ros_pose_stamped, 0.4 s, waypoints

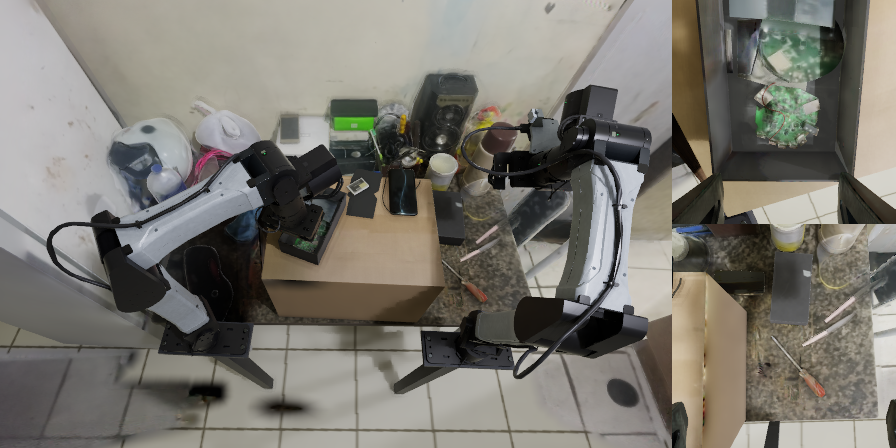R 276 -350 495, 48 1 -88, 2 -100 -1, 98. L 185 89 409, 18 -5 -98, -32 -95 -1, 57. Camera -174 2 1039, 51 1 -86, 4 -100 1
right_pose: {position: {x: 0.2762, y: -0.3498, z: 0.4951}, orientation: {x: -0.969, y: -0.008, z: -0.247, w: 0.005}}
right_gripper: {position: 0.0982}
left_pose: {position: {x: 0.1851, y: 0.0894, z: 0.4086}, orientation: {x: 0.982, y: -0.163, z: 0.095, w: 0.009}}
left_gripper: {position: 0.0573}

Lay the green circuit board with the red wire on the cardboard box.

left_pose: {position: {x: 0.1978, y: 0.0781, z: 0.3646}, orientation: {x: 0.986, y: -0.167, z: 0.001, w: -0.005}}
left_gripper: {position: 0.0565}
